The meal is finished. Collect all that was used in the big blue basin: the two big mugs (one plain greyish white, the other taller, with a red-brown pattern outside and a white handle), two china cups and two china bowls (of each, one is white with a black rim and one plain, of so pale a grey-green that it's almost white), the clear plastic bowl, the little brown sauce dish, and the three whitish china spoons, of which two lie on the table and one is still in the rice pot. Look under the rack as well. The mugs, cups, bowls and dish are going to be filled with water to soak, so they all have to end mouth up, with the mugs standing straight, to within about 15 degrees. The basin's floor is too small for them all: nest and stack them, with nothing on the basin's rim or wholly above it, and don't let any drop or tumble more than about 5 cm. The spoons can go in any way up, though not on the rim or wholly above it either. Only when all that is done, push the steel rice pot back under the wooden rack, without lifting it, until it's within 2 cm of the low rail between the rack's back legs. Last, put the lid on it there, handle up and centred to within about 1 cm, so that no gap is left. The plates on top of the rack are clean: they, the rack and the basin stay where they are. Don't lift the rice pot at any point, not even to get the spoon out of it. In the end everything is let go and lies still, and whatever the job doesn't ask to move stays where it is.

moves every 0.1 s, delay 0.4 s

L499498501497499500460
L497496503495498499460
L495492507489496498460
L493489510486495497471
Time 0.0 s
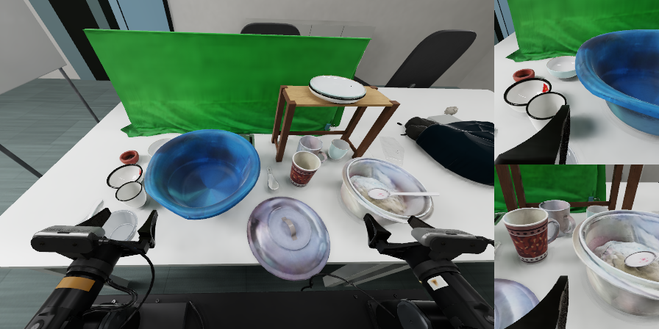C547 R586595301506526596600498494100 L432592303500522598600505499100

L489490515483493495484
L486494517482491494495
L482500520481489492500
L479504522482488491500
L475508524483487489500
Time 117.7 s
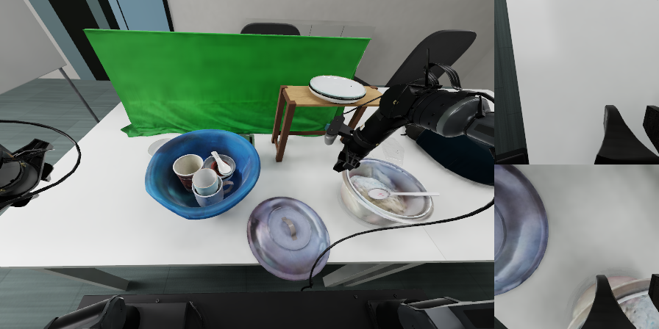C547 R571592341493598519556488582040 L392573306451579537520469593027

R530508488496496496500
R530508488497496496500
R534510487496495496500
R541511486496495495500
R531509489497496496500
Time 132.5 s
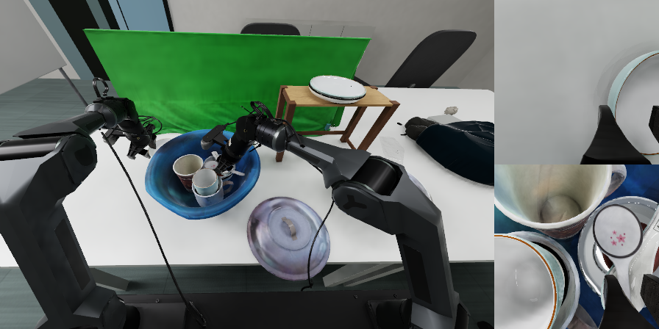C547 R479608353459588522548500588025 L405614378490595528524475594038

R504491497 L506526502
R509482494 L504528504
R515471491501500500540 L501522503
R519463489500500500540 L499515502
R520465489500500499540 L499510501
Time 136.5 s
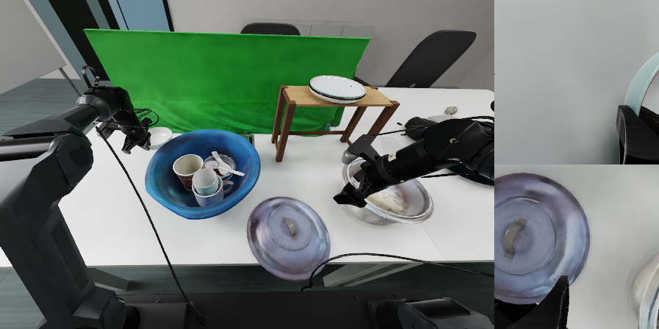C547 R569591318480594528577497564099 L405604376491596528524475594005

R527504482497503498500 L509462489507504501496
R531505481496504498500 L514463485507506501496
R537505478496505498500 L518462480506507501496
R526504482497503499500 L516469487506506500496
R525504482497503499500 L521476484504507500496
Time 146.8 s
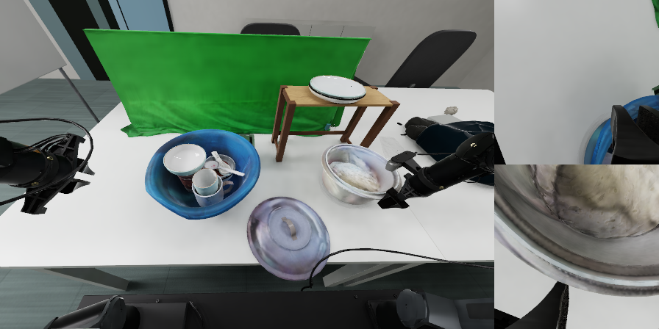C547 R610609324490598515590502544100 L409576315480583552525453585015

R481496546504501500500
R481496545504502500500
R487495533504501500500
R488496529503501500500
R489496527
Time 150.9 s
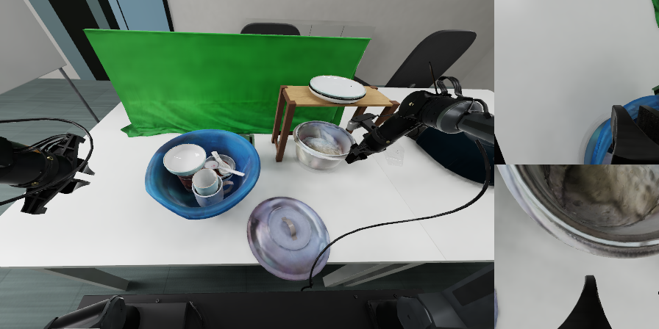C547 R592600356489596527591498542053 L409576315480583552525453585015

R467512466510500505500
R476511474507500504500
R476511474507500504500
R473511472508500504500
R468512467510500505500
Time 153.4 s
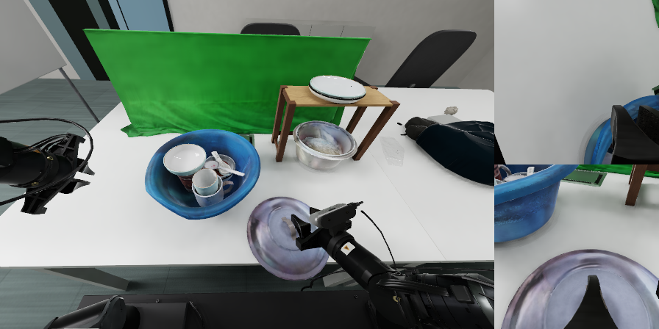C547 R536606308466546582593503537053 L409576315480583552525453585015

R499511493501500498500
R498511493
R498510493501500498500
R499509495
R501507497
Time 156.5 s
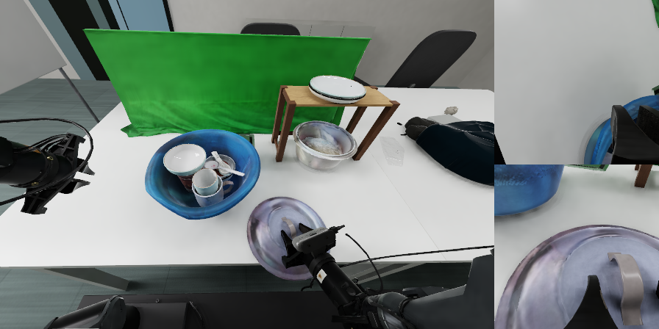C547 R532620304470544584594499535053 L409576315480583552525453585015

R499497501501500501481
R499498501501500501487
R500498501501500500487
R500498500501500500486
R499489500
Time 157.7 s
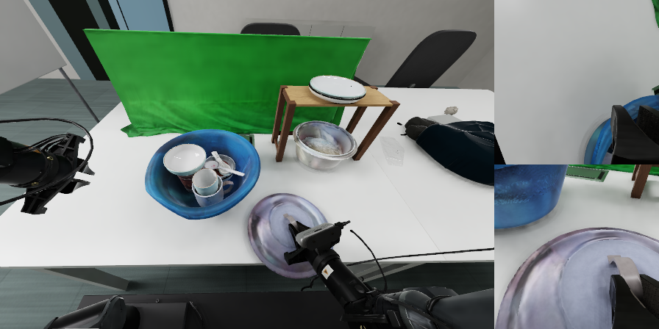C547 R534611306470542586594499533015 L409576315480583552525453585015

R530449534502510499490
R527447537503509500490
R522456538503507501490
R517465537502505501490
R514471536502503501490
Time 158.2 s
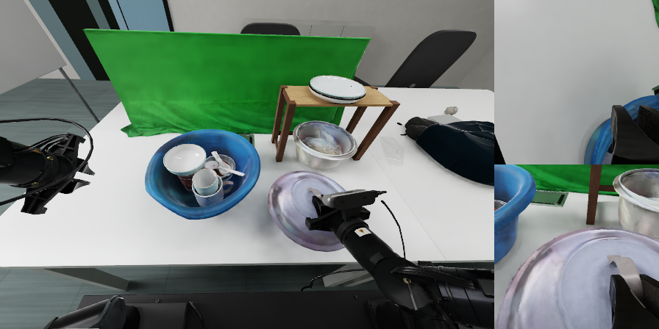C547 R548594316486542590599498516015 L409576315480583552525453585015

R505479525
R505484527501500501490
R508486532501501501490
R512485539501502501490
R506485529
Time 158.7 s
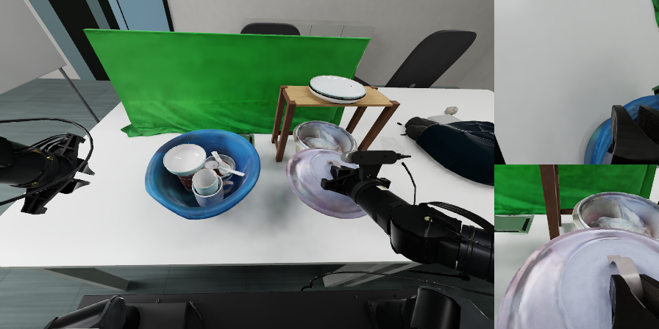C547 R561582332501542591600498499015 L409576315480583552525453585015

R506485530503499500490
R509486534503500500490
R513485540503501500490
R507485530503500501490
R506485531503500501490
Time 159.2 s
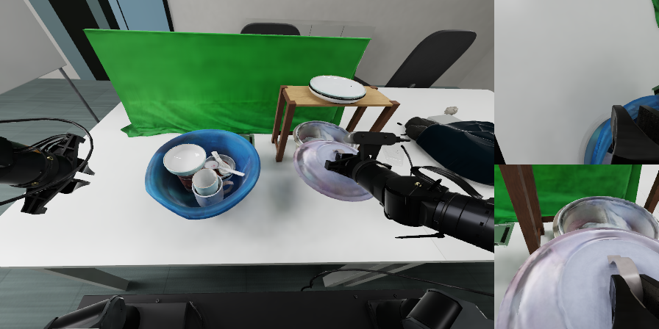C547 R567582341507544590600499493015 L409576315480583552525453585015

R507486535503500502490
R510485538503501502490
R506485531503500501490
R502485527504499501490
R499486525504498501490
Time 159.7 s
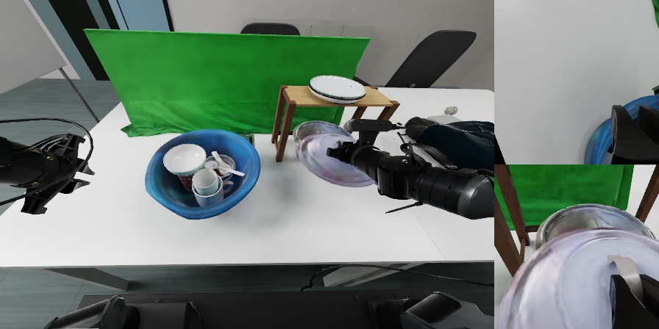C547 R573582353512545589599497488015 L409576315480583552525453585015

R498486524504498501490
R497485522504498502490
R497484519504498502490
R497484516504498501490
R496484515504498501490
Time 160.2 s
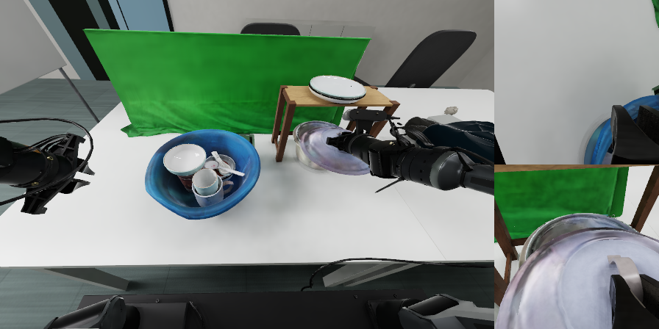C547 R577582364516545588599497484015 L409576315480583552525453585015

R496484514504498501490
R497484514504498501490
R497484512504498501490
R497484510504498501490
R496484507504497501490
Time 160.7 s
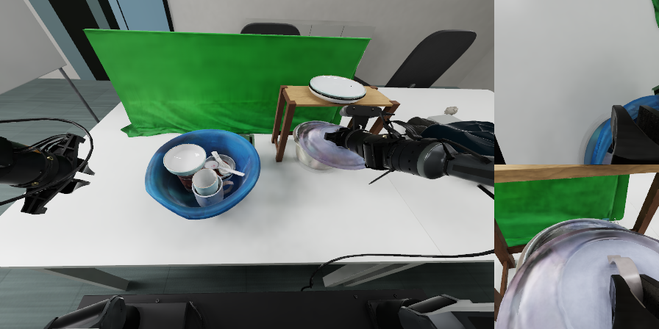C547 R578583369517545588598498482015 L409576315480583552525453585015

R496484506504497501490
R495484505504497501490
R495484505503497502490
R496486504503498501490
R497489502
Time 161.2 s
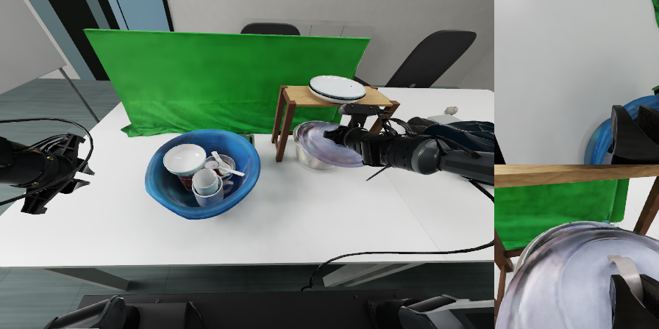C547 R579583371517544588598497482015 L409576315480583552525453585015

R499493500
R500496500
R499497500
hold
hold
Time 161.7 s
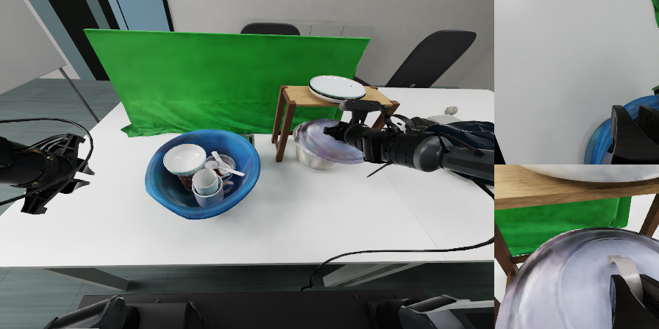C547 R578580373515542589599499484015 L409576315480583552525453585015

hold
hold
R500504509
R500507519
R500513528
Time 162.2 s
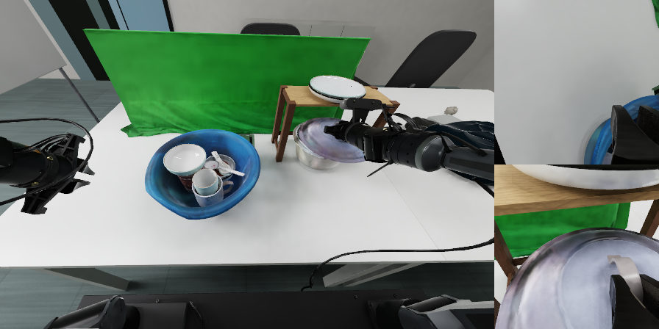C547 R578579373515542590599499484015 L409576315480583552525453585015

R501518530
R501517523
R501517518
R501515515
R502514514
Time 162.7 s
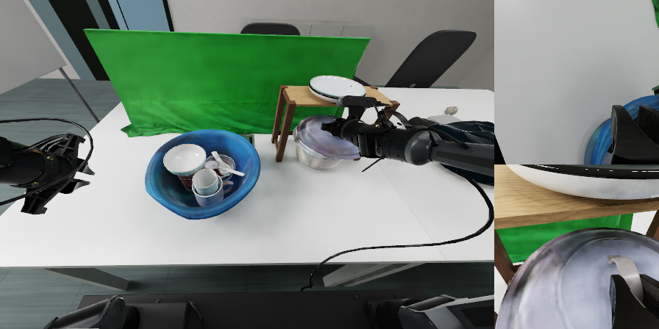C547 R577581380515541590599499484015 L409576315480583552525453585015

R503513512
R503511509
R502511507
R502511505
R503512504
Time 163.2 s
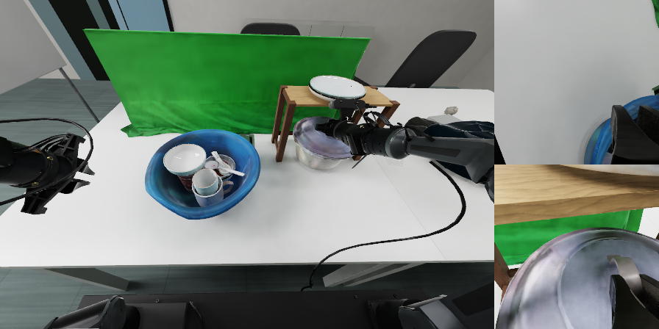C547 R577586386515542590599499485015 L409576315480583552525453585015

R503512504
R504510503
R505507502
R506504501
R506504501
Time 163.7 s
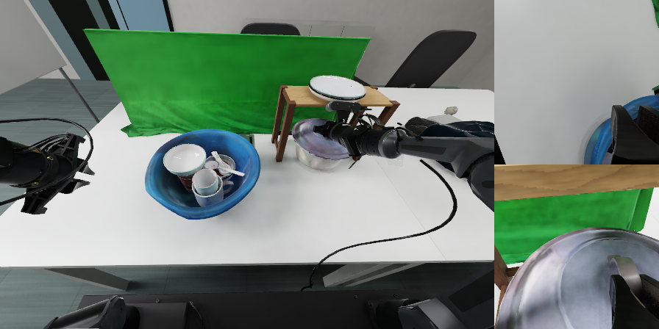C547 R576589388514542590599499485015 L409576315480583552525453585015

R506504501
R506504501
R505503501
R504503500
R502502500
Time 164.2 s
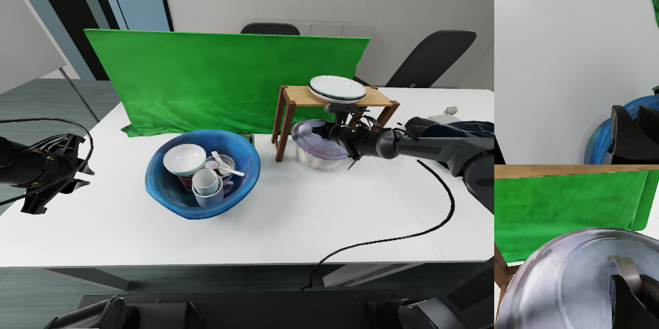C547 R576590388513542590599499486015 L409576315480583552525453585015

R501502500
hold
hold
R498501498
R496501497
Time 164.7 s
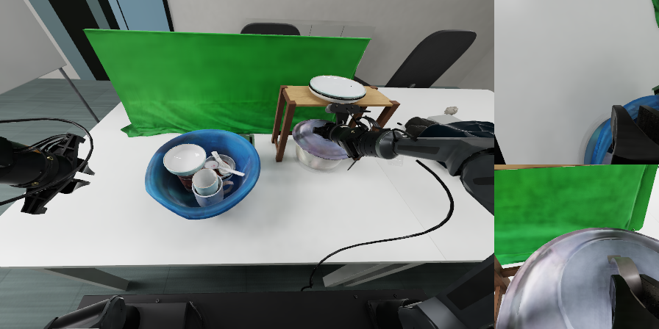C547 R577590389515542590599499484015 L409576315480583552525453585015

R496501497
R497501498
R498502498500500501521
R498501498500500501521
R498501498500500500517
R496504497
R496505497
R496505498
R497505498
R496503488498499500500
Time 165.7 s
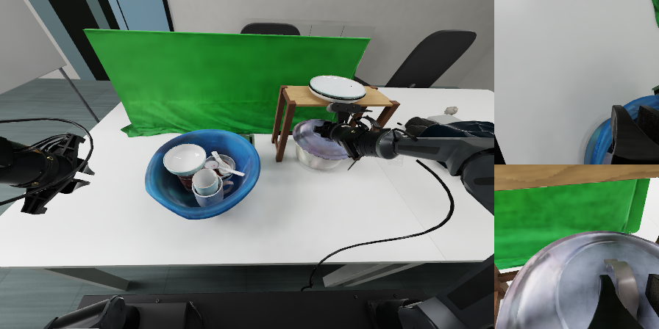C547 R578589389516540590598500482034 L409576315480583552525453585015

R495501479
R493496468
R493492462
R495491461
R499491460499498501500
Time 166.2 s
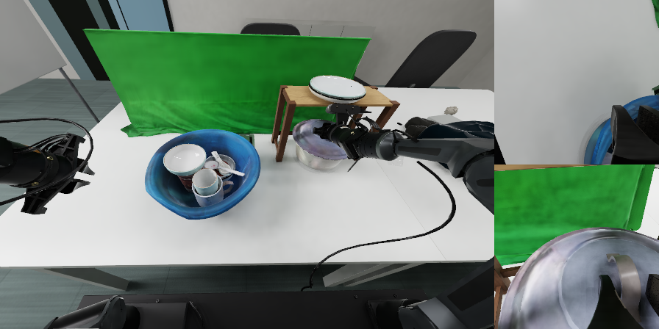C547 R577590386515541590599499483034 L409576315480583552525453585015

R502491459499496501500
R503492458499493502500
R502496471499494502500
R504497471498493502500
R506496467497491502500
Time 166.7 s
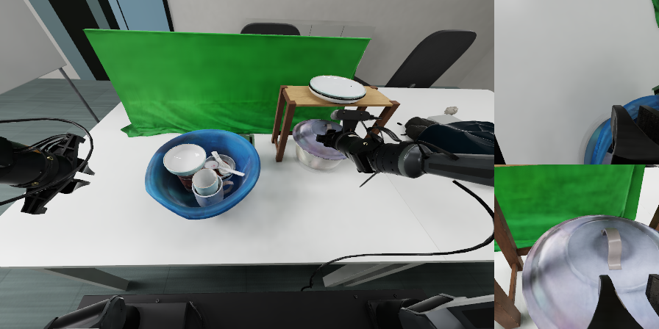C547 R574585369513542590599500486034 L409576315480583552525453585015

R507495460497490502500
R506494458495491501500
R504494458494492500500
R503495462494493499500
R502498474495496500500
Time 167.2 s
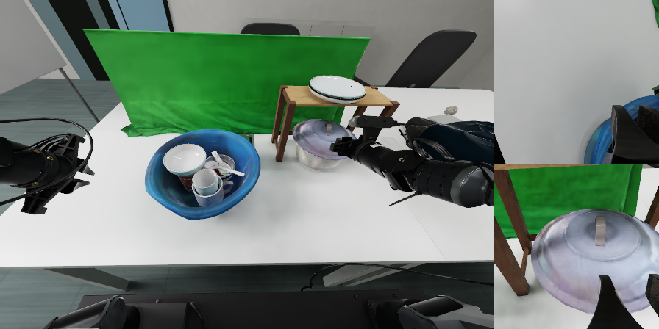C547 R576581355502542591600502497034 L409576315480583552525453585015

R501500478494498499500
R501500480494500499500
R501499480494501499500
R502500483495502498500
R502500486496501498500
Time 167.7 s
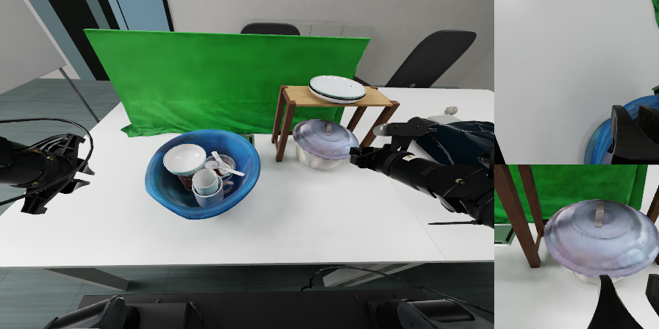C547 R578577341494545589600502506034 L409576315480583552525453585015

R502500489497501499500
R501500490497500500500
R500500491497500500500
R500500491497500500500
R500500492497500500500
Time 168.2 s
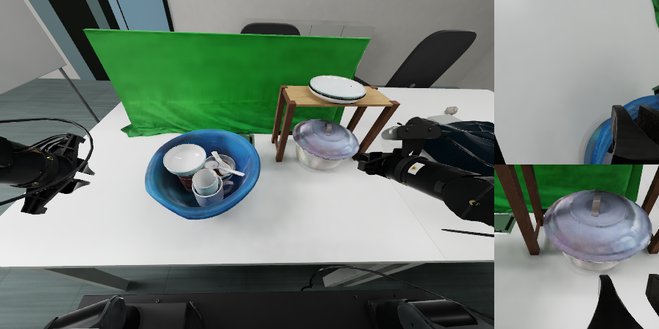C547 R579576334496550587600500505034 L409576315480583552525453585015

R500500495
R500501497
hold
hold
hold
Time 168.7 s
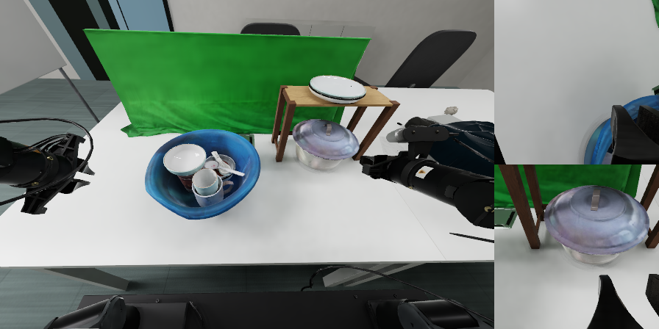C547 R579575331496552585600500505034 L409576315480583552525453585015

hold
hold
hold
R500498501
R500498501
hold
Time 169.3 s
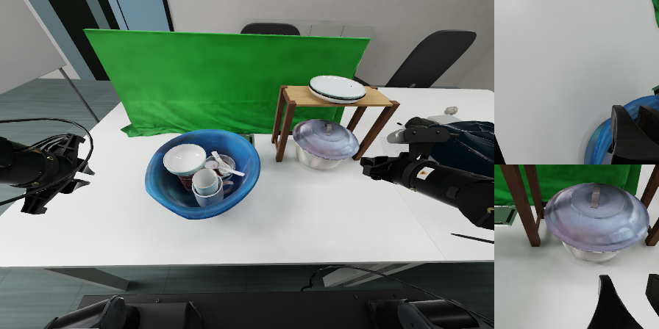C547 R579576330496553585600500505034 L409576315480583552525453585015

hold
hold
hold
hold
hold
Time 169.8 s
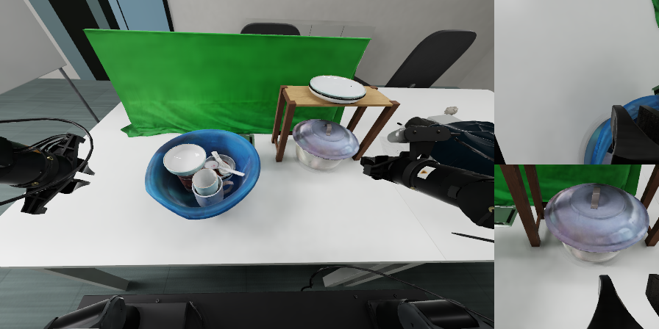C547 R579575331496552585600500505034 L409576315480583552525453585015

hold
hold
hold
hold
hold
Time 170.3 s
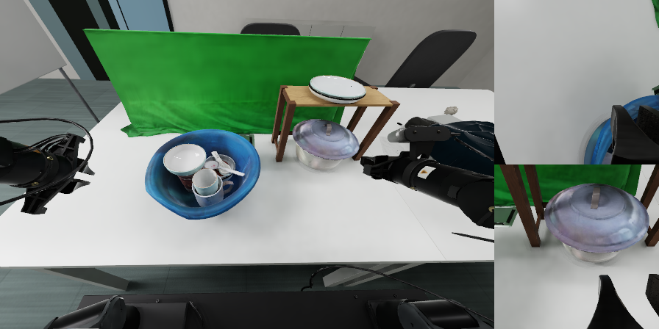C547 R579575331496552585600500505034 L409576315480583552525453585015

hold
hold
hold
hold
hold
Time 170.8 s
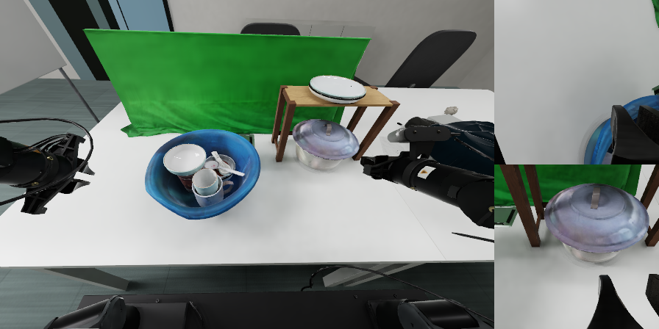C547 R579575331496552585600500505034 L409576315480583552525453585015

done
